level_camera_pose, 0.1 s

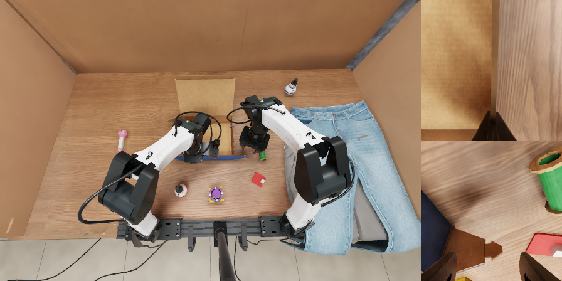R 147 740 252, -8 98 -20, 92 -1 -40, 43. L -74 765 231, 0 100 -1, 1 -1 -100, 2. Camera 826, -1 93 36, 100 1 0
R537685313492598480592499460043 L481691308500600499501499400002

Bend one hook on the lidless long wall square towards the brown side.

R537683309481597486561500421044 L481691308500600498500498400000
